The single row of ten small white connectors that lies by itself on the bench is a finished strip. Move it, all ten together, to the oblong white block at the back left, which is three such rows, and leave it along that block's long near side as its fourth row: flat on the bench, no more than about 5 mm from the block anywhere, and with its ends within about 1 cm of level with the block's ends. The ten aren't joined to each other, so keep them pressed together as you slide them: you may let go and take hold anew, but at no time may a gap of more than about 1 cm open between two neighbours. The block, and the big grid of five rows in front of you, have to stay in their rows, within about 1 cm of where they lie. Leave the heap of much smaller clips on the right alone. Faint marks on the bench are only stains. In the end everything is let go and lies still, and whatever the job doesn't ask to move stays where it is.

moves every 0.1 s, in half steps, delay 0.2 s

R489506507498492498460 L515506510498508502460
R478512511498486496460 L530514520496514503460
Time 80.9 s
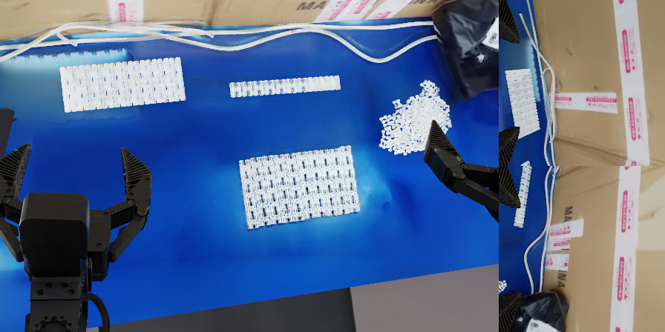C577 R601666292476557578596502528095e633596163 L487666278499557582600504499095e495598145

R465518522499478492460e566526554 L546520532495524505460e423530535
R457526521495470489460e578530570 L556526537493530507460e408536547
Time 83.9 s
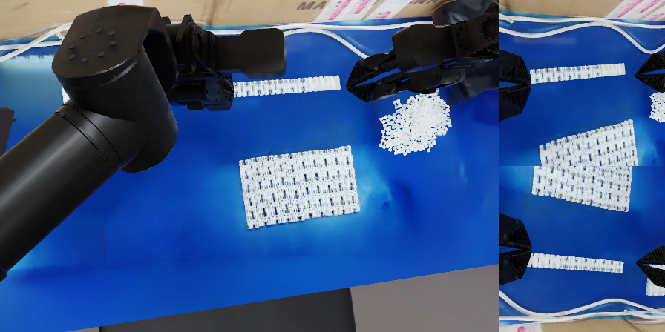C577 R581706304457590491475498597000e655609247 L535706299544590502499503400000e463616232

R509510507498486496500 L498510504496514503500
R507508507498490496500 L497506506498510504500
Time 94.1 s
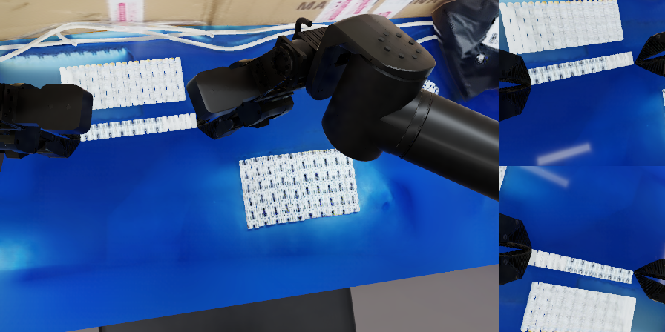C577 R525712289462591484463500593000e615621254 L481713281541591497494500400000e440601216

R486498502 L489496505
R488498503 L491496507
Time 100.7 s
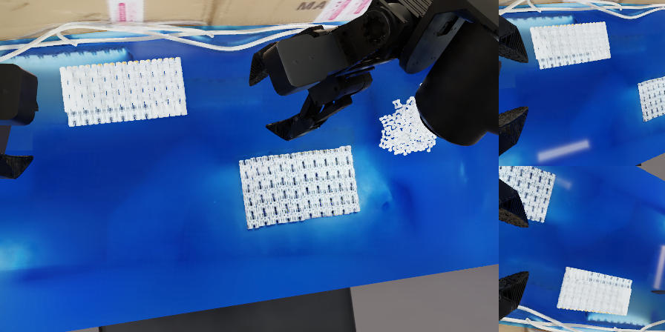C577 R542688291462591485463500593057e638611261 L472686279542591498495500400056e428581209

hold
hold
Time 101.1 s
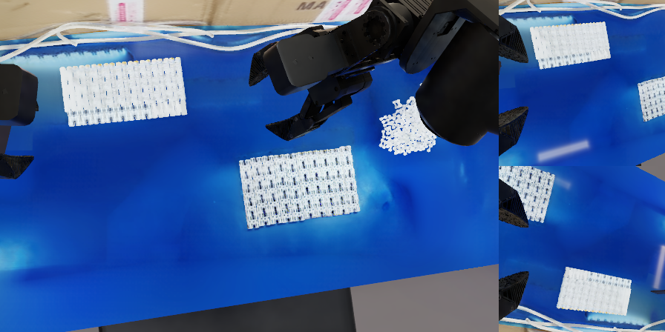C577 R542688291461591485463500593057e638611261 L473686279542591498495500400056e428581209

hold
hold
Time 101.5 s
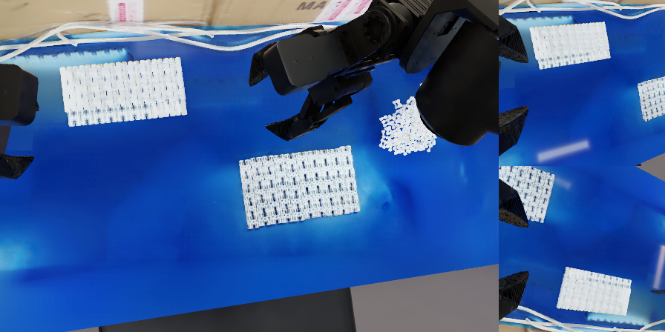C577 R542688291461591485463500593057e638611261 L473686279542591498495500400056e428581209

hold
hold
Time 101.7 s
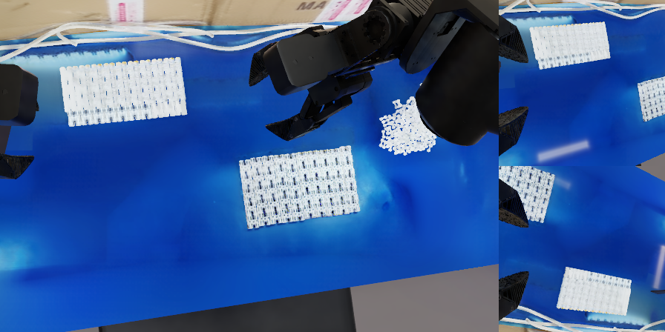C577 R542688291461591485463500593057e638611261 L473686279542591498495500400056e428581209

done
